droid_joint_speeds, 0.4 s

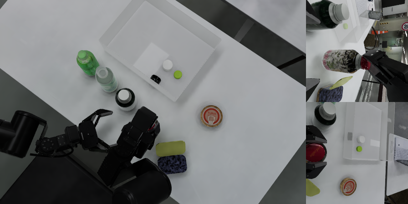R joints -19 -34 30 -115 -91 53 -68, 472 -143 181, 64 4 -77, 7 -100 1, 37. L joints -24 31 -81 -96 40 -5 35, 409 -66 97, 77 -56 -30, -58 -81 1, 96. Camera 409 -205 1027, 14 11 -98, 61 -80 0

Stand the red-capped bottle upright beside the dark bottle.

[0.08, 0.01, 0.06, 0.01, 0.16, -0.07, 0.10, 1.00, -0.01, -0.10, 0.01, 0.19, -0.07, -0.09, -0.21, 0.10]
